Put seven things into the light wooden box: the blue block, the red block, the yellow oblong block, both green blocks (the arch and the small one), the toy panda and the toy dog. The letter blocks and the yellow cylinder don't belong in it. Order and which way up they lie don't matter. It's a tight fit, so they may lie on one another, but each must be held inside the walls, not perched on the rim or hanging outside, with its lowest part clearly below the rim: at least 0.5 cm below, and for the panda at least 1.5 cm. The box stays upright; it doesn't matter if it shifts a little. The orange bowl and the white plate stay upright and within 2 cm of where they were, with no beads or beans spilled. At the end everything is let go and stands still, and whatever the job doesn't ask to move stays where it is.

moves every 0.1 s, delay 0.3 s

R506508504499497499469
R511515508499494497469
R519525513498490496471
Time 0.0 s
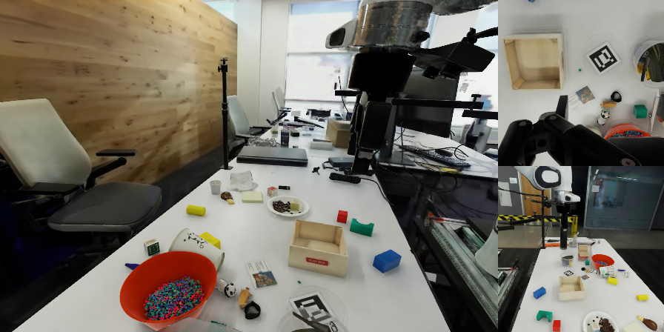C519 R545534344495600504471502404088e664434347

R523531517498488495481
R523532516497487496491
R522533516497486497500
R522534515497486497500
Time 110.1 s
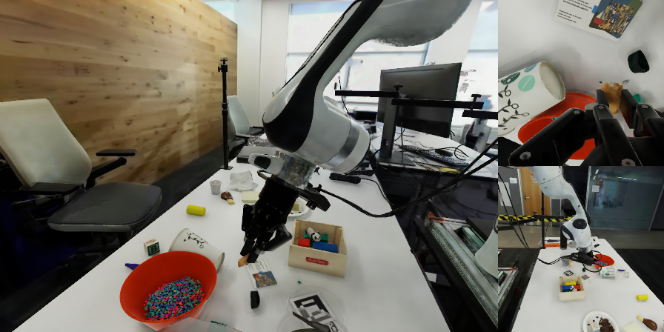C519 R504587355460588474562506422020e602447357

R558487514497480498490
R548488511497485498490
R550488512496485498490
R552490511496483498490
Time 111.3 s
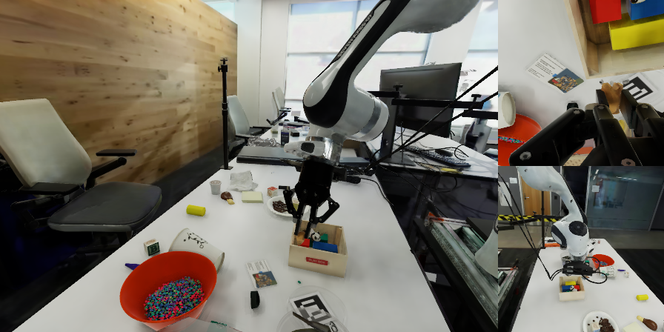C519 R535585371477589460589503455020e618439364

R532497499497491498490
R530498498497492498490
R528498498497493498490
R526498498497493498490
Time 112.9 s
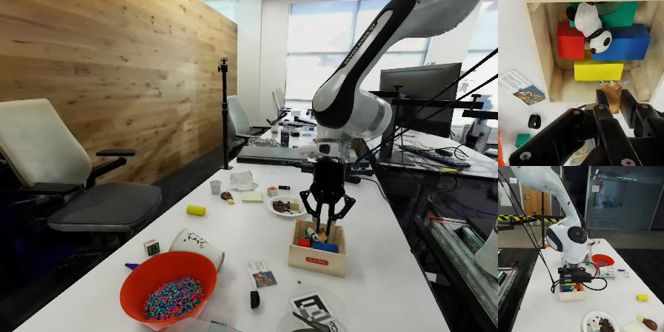C519 R548587375487588455596501472020e621438366

R502496498
R500497498
hold
hold
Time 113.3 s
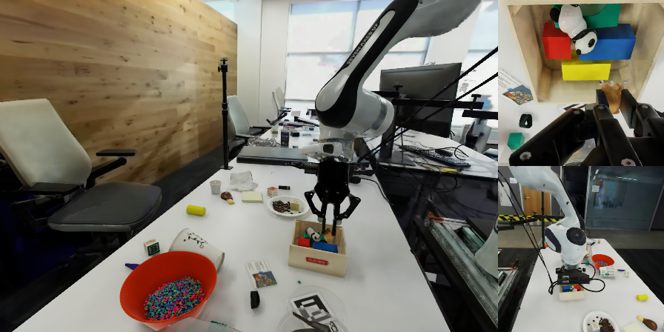C519 R550586375488588454596499473020e622437367

R499502499
R499502499
R499502500
R499502501
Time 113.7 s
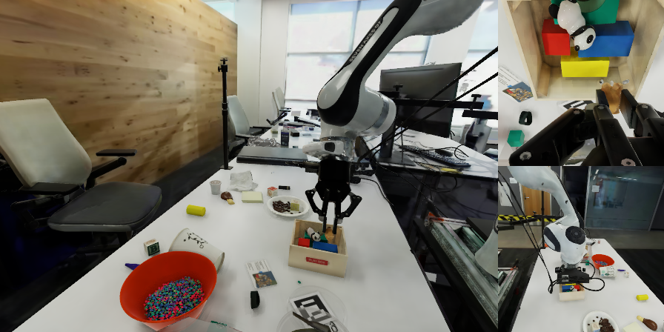C519 R550586374487588453596499473020e623437366

R499502501
R499502501
R499502501
R499502501
R499502501
R499502501
R499502501
R499502501
R499501501
R498501501
R498500501
R498500501
R498507501
R499514501
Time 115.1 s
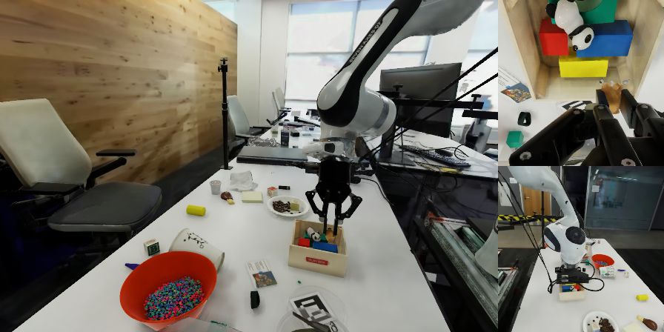C519 R551586374488588453596499473020e622437367

R499513501
R498516501
R496515501
R496514501
R496513501
R496512501
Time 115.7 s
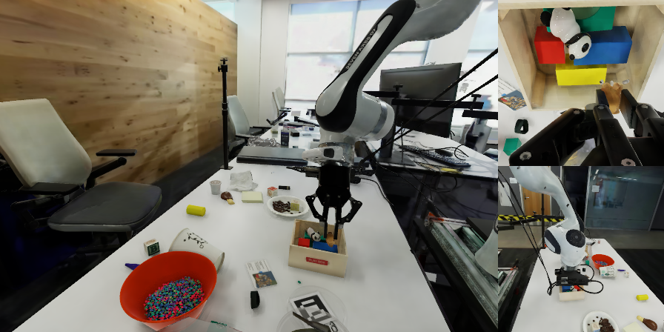C519 R551590374489588454596497472020e619439367

R496511501
R496510501
R496510502
R497507502
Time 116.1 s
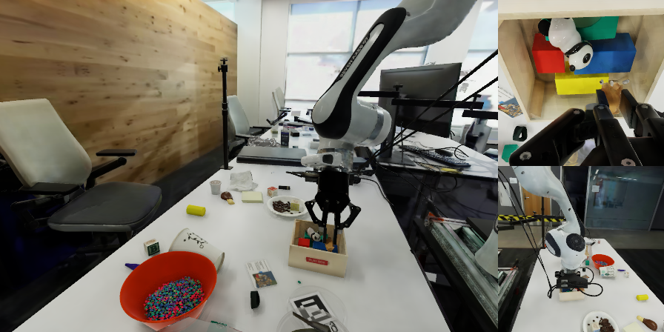C519 R551593374489588454596497472020e616440368

R497505502
R497503501
R496501501
R496501501
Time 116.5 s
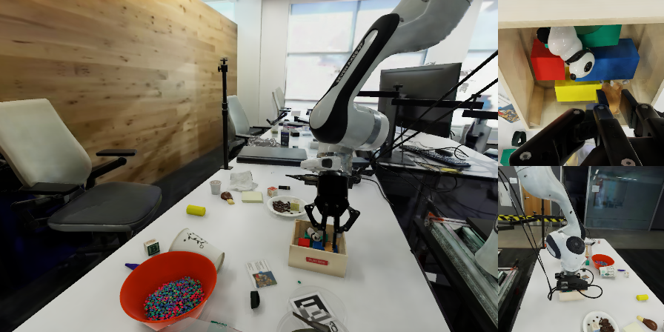C519 R551596374489588453596497472020e614441368

R497500501
R498501501501499502514
R499501501501499501510
R500501500500499501510
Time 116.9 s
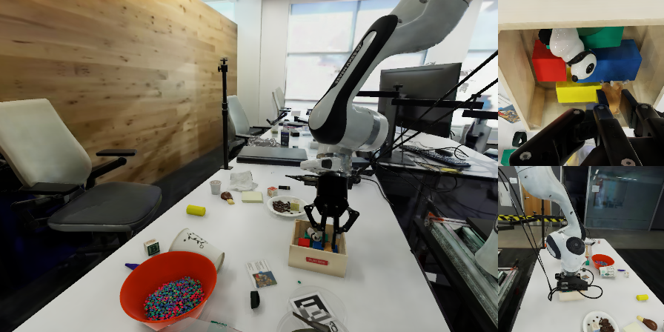C519 R551596374488588454596498472020e614441369

hold
hold
hold
hold
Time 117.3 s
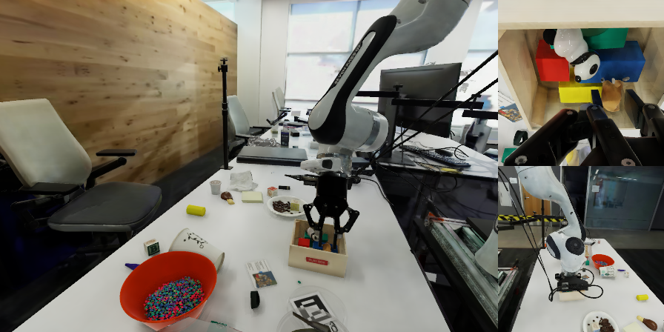C519 R550596374488588454596499473030e614441369

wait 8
R501494499
R502490499
R503483499
R503477499
R502471497504505498500
R501466494507510496500
R496468488511515494527
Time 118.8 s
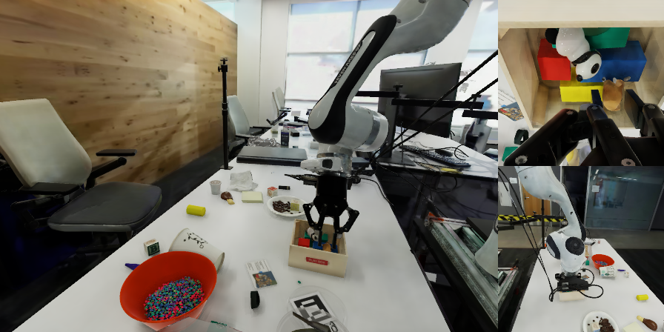C519 R549595375487588454596501474030e615441368

R490471481514518493527
R486477476516520492524
R484483475516521492515
R482488477516521492506
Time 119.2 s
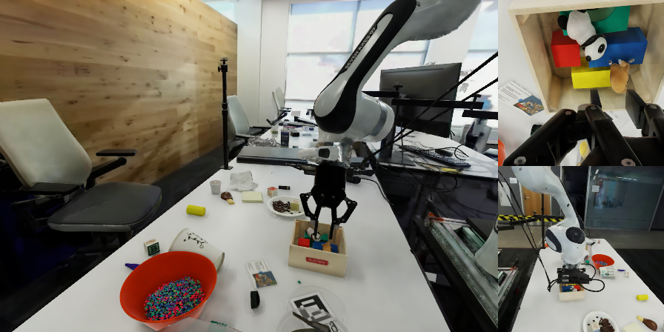C519 R546587374486592463592499462041e620438365

R481491479515522491500
R480493481515522490500
R476493482514523490500
R472495482514523490500
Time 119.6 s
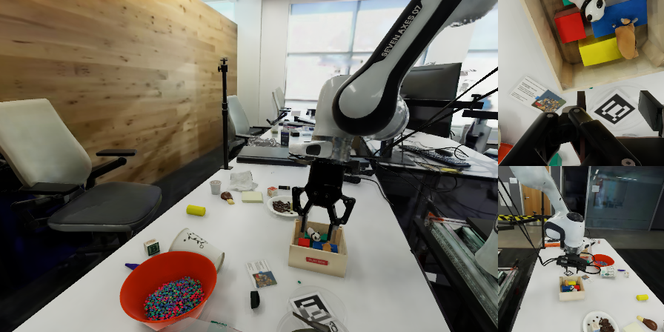C519 R540584367489597480583498444056e623436360

R471498482513523488500
R471501483512523486500
R470502485512523485500
R470503487512523484500
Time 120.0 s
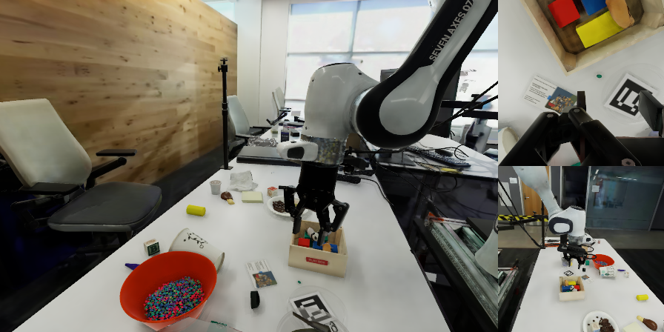C519 R533581360496600495569499428056e620438358

R469504488512523484500
R468504488512523484500
R468505488512522483500
R467506489511522482500
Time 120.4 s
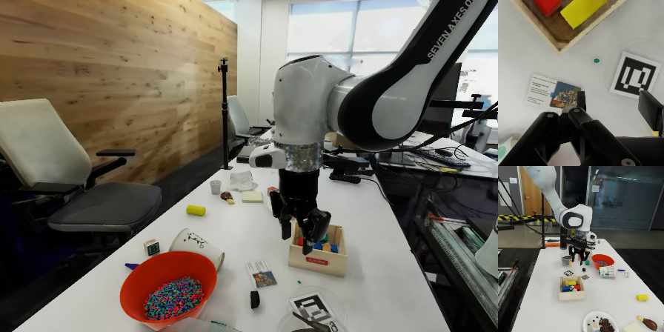C519 R525580353510599502552497414056e611442355

R467507488511522482500
R467511487510523482500
R468514486508523482500
R475512491507517487500e458548493
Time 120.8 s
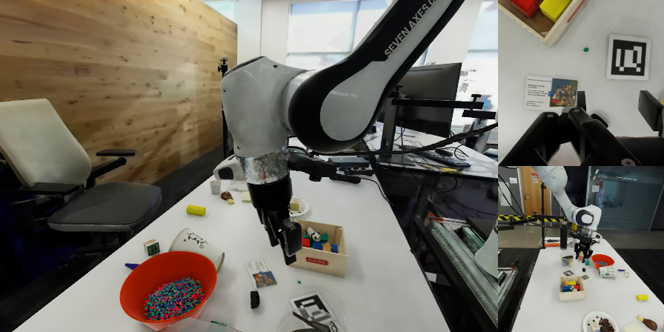C519 R517581348528596505532496405056e598451351

R479515493506515487500
R484515495505515488500
R486513494504515488500
R489510497504512491500
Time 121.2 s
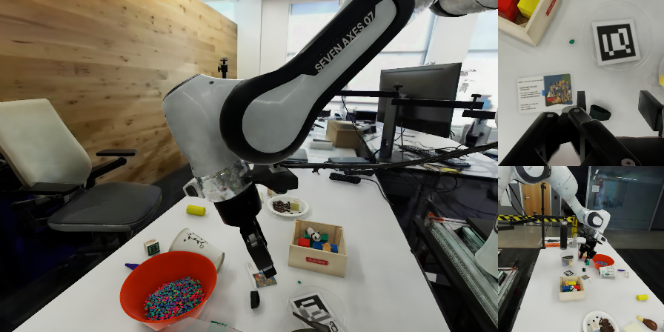C519 R510585344542591503515497401056e586463349

R492509499504510492500
R495507499504509492500
R497506499503509492500
R497506499503509493500
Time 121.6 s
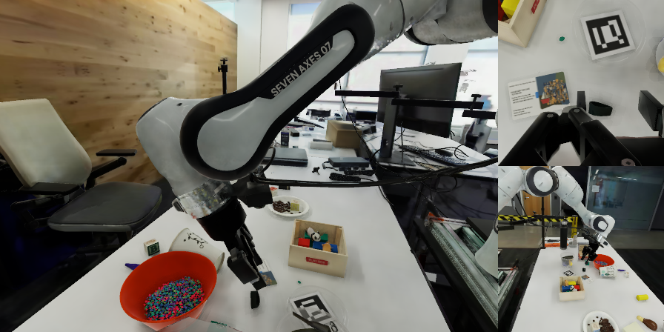C519 R507589343550587499504497400056e579473349

R498506500503509493500
R499506500503509493500
R499503500503508494500
R499501500503506496500
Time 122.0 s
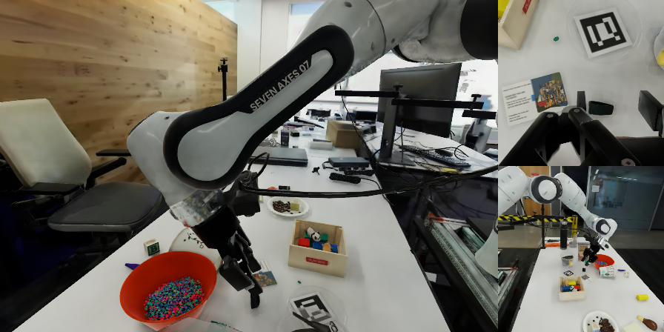C519 R507592342554584496498497400056e576480350

R499498500504504497500
R500495500504504497500
R501494500504503497500
R502495500504503497500
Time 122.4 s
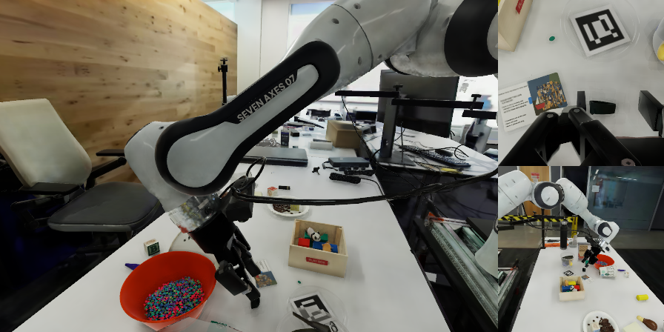C519 R506595342556582494494496400056e574484351

R501497501503502498500
R501499501
hold
hold
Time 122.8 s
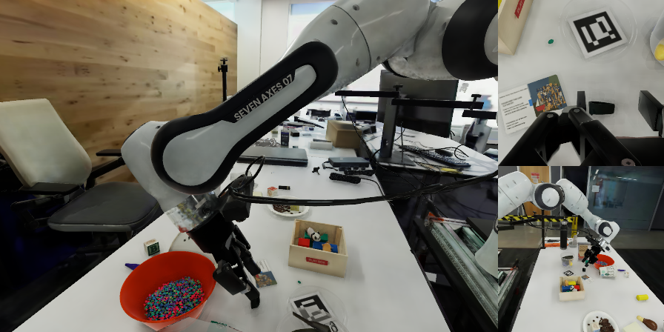C519 R506593342558581494492498400056e573485351

hold
hold
hold
hold
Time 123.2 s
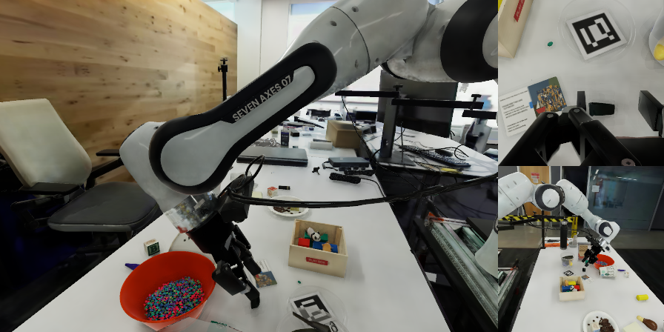C519 R506593342559581494491499400056e573485351

hold
hold
hold
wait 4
R501505501
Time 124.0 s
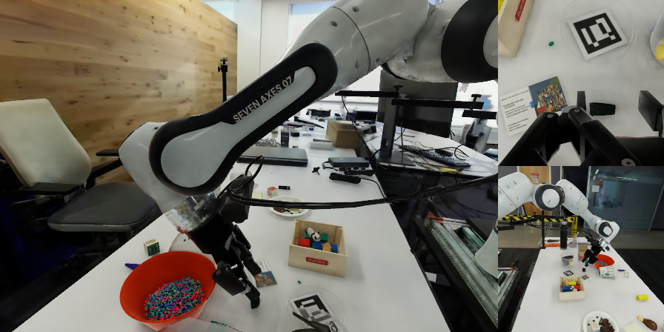C519 R506594342559581495491500400056e573486351

R501511501
R501517501
R501522501
R500523501
R498522501
R496517500
R495515500
R494514500
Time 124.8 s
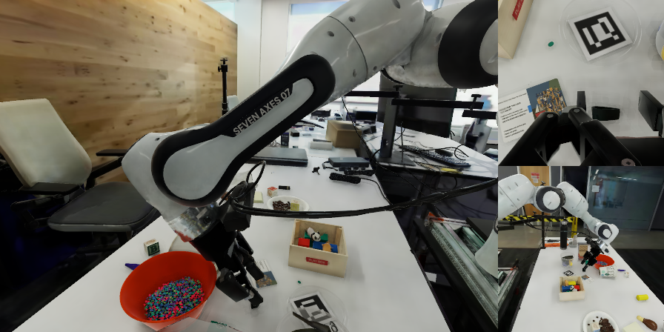C519 R508598342560580495491500400056e572488350

R494513500500500503500
R494514500
R495514500
R495513500
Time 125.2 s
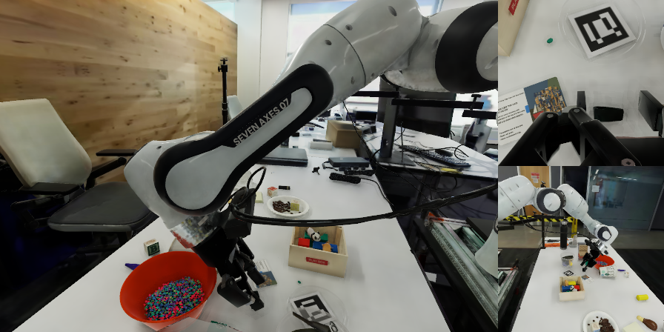C519 R508600342560580495491500400056e572489350

R495512500
R494510500499500503493
R494509500499500503493
R494508500499500503495
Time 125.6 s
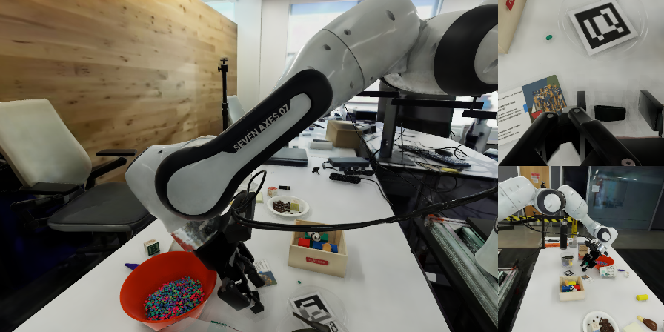C519 R509602342560580495491500400056e572490350

R495507500
R495507500
R497506500
R498504500
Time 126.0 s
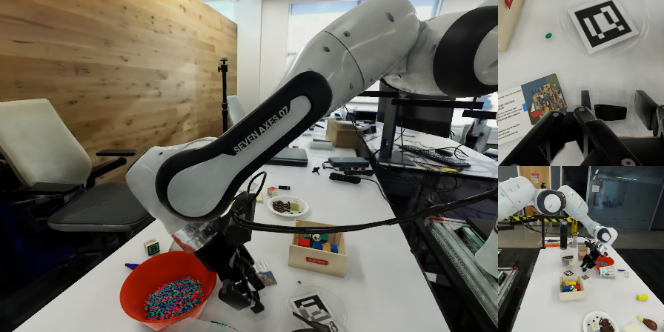C519 R508603342559580495491500400050e572490350

R500502499
hold
hold
R501499499500500500493
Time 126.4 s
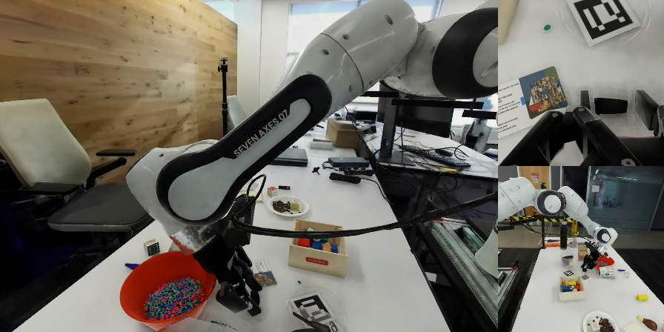C519 R507605342558581495491500400050e572491350

R501499499500500499493
R501499499500500499494
hold
hold
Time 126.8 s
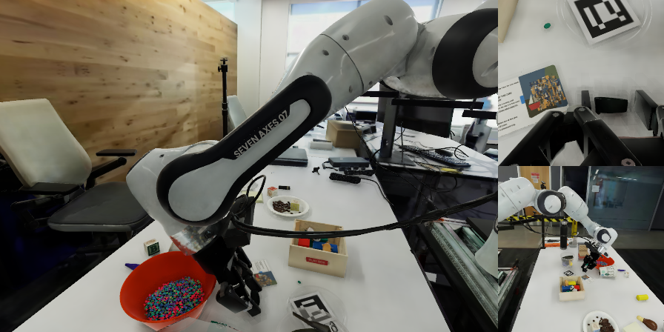C519 R507605342558581495492500400043e572491350

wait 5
R501499499500500500495
R500499500500500500495
hold
hold
hold
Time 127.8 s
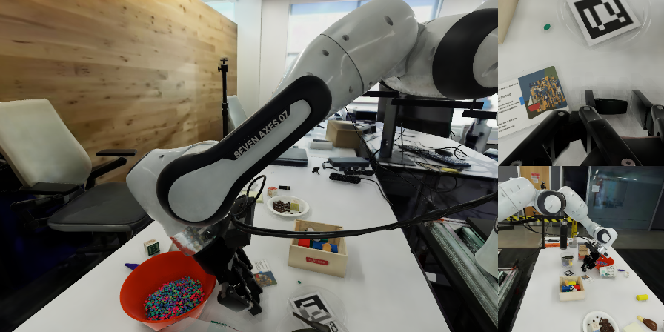C519 R507605342558581495492500400037e572491350

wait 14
R500500500500500500492
R500500500500500500492
R500500500500500500494
hold
hold
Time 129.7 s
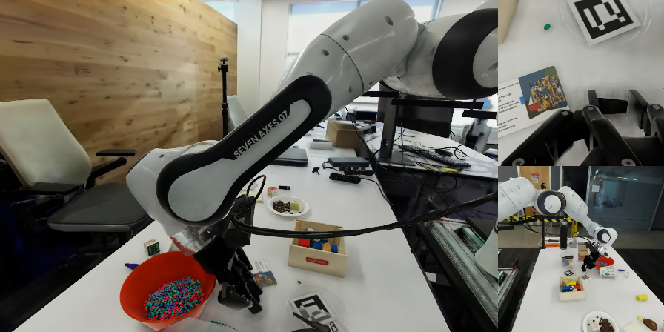C519 R507605342558581495491500400031e572491350

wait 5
R500500500500500500469
R500500500500500500469
R500500500500500500469
hold
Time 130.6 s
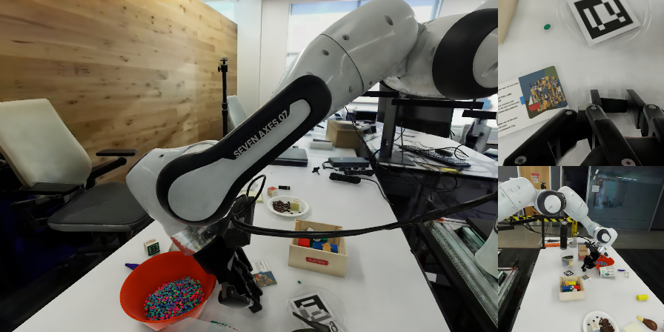C519 R507605342558581495491500400031e572491350

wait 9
R500499499500501501490
R500499498500501502490
R500498496500501504490
R500497495501501507490
R499497493501502510490
R501496492501502511490
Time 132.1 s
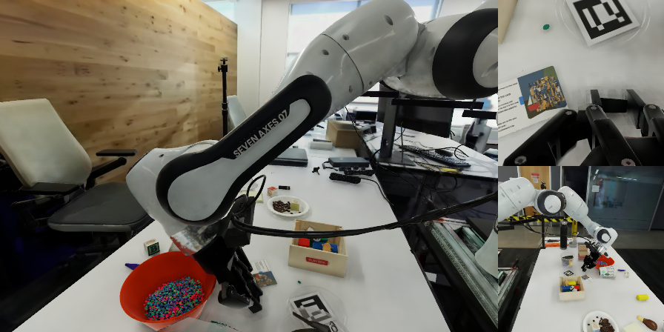C519 R507604342558581494491500400031e572490350

R502496492502503513490
R504496493502504515490
R505497494503505516490
R507497494503505516490
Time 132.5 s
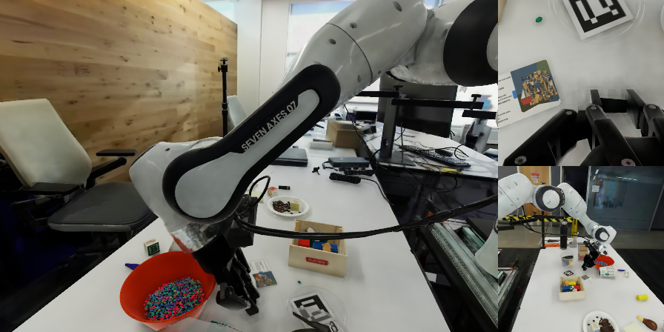C519 R505604340550586494491499400031e574484349

R509497496503505516490
R509497497503505516490
R509497498503505517490
R509497498503505517490
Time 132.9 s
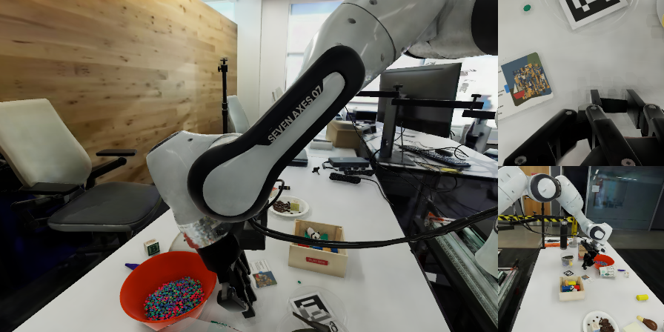C519 R503604338537593495489499401031e578475348

R509497498503505517490
R509496498503504517490
R508496498503504516490
R507496498503504516490
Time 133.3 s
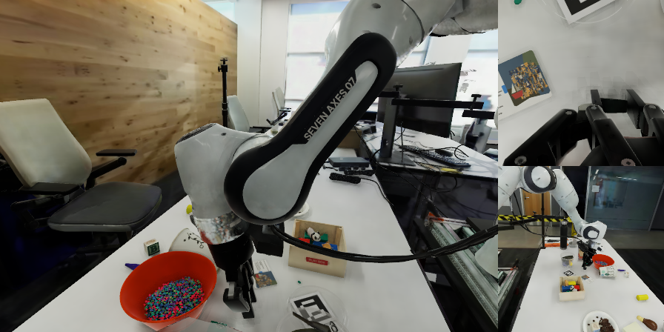C519 R503604338522598496485499401031e583467346

R506496498503504517490
R505496498503504517490
R506496498503503517490
R505495498504503516490
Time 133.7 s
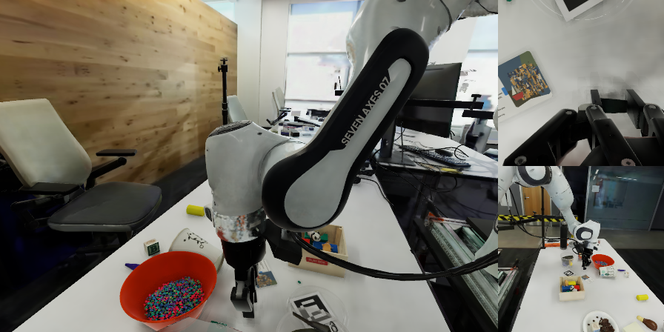C519 R503604338506600498482499402031e588462345

R505495498504503516490
R504495497504502516490
R504495496504502517490
R505496496504502517490
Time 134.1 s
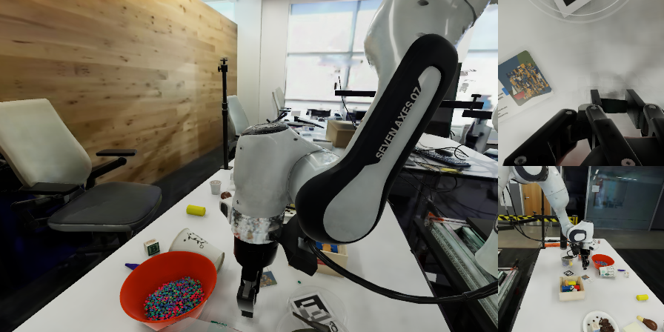C519 R502604339491600501478499402031e590459342

R505496495503502516490
R505497494503501515490
R504498494503501513490
R503500494503501512490
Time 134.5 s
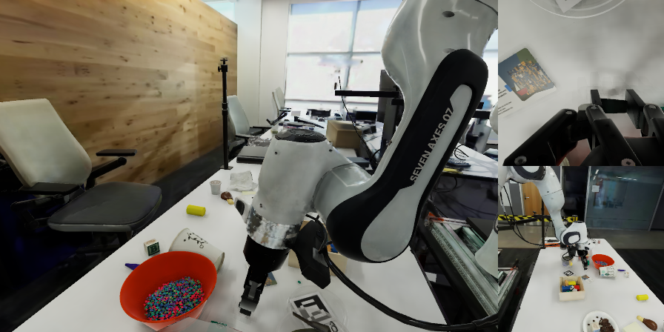C519 R502604340476597506475500403031e593458338

R502503494502500511490
R501505494502500510490
R501507495501500509490
R501507495501500508490
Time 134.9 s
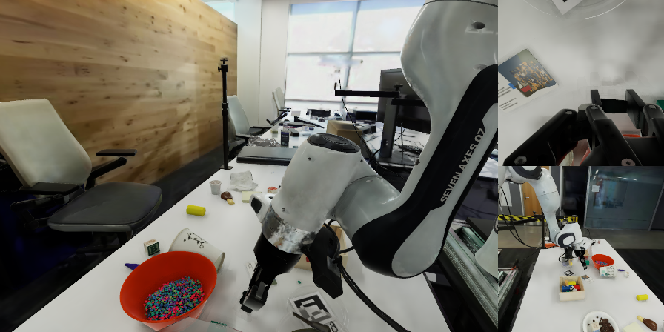C519 R502602340465593510474500404031e594459332

R502507494501500507490
R502506494500501506490
R502506493500500504490
R502506493499500503490
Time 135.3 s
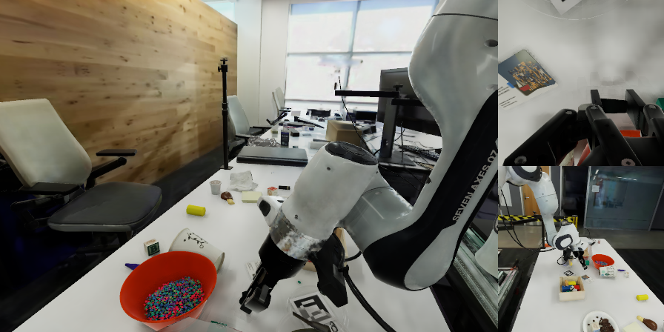C519 R501603340459591512473501404031e594461328

R502505494
R502505494
R502504494
R502505494
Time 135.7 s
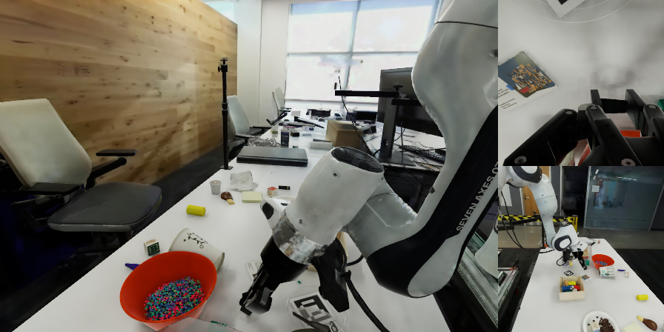C519 R501604340458590513473501404031e594462327

R503505494
R503504494
R502502495
R501500497
R500499498500500500523
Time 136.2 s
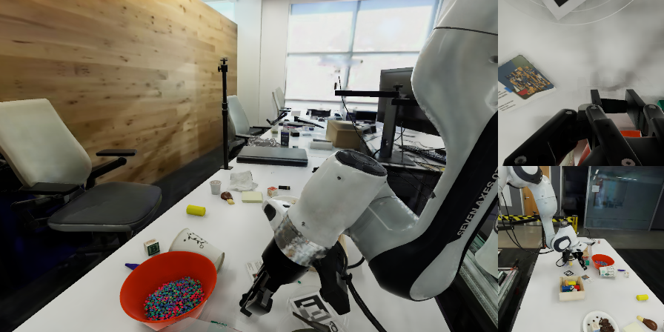C519 R502605339456589512473500404031e594463326

R500499499500500500523
R500499500500500500523
R500499501500500500516
R500499501500500500507
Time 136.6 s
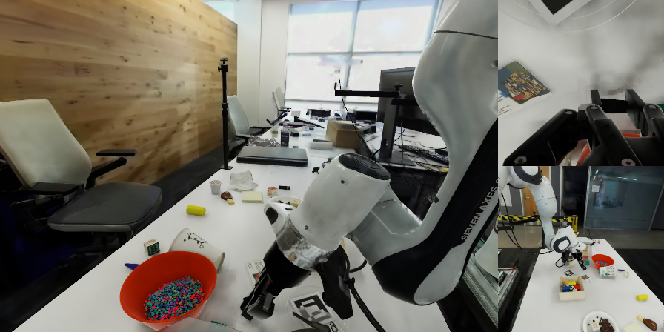C519 R502605338456589512473499404038e594463326

hold
hold
hold
hold
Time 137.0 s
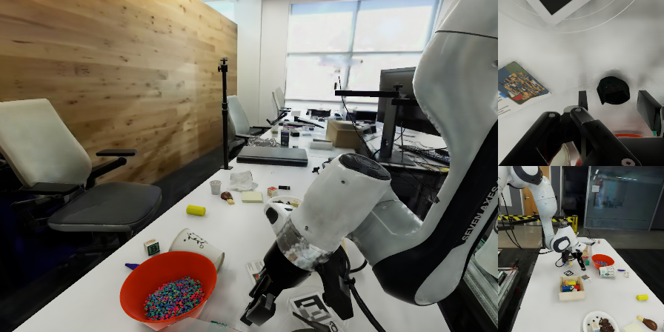C519 R502605338456589512473499404054e594463326

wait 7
R502494500
R504490500
R505484499501495499500
R506480498501491497500
R506479496502483495500
R506478497503477493500
R505479497504474491490
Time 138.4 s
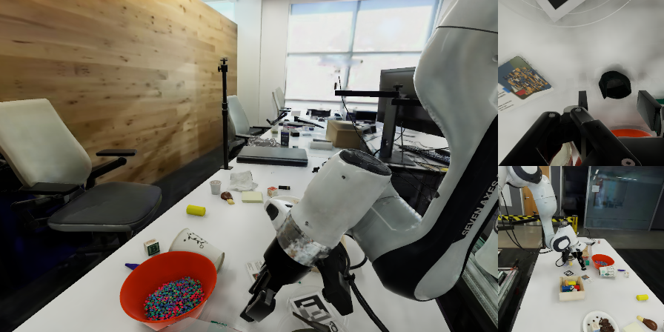C519 R502602338455589511475499403054e595461328

R504479497504473491490
R502479495505472491492
R500479493506472492500
R498481491507472492500
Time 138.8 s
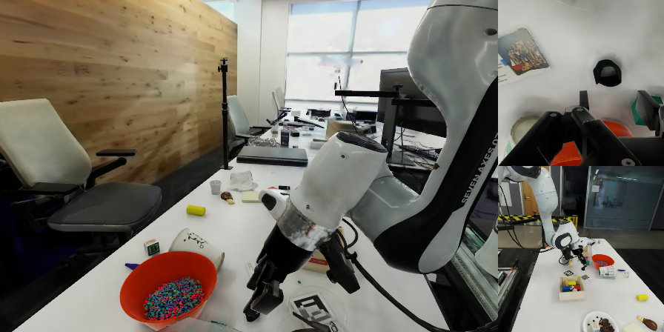C519 R502597337458591504497503400043e596455337

R495482491507472493500
R492484490508471493500
R491485491508471494500
R489488490508471495500
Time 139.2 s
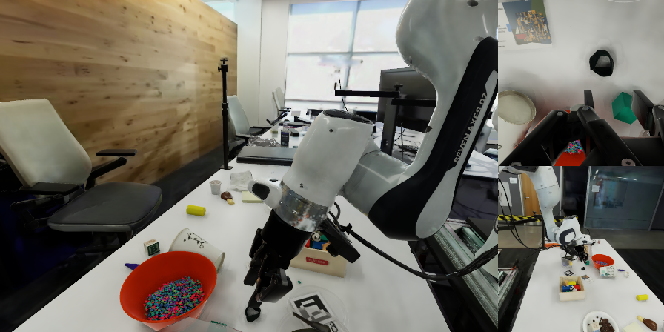C519 R503592335464593497525507403044e598451348

R489489489509472495500
R488492488509472496500
R487494487509472496500
R486499487509472497500
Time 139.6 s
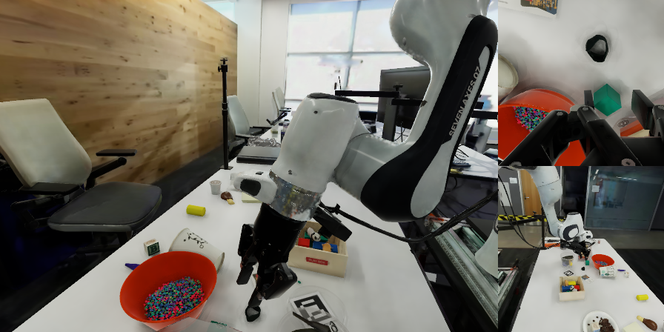C519 R501588331468595494551512415044e599449353

R485503487509472497500
R484509489509472498500
R483514490508472498500
R485513494506480498500
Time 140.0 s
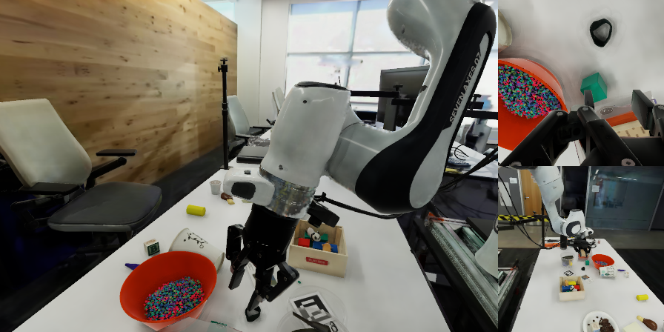C519 R499585327471596494572518433044e599450355

R486515497505481499500
R487514498506482499500
R487514498506482500500
R488510498504487499500
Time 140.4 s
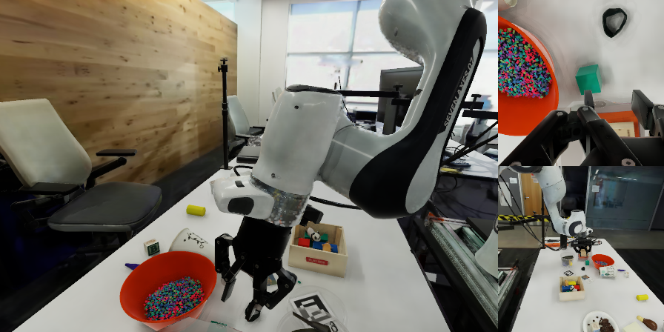C519 R497588324473596494585521453044e596452356

R489510498503488500500
R489510499504487500500
R489511499504485500500
R488511499504486500500
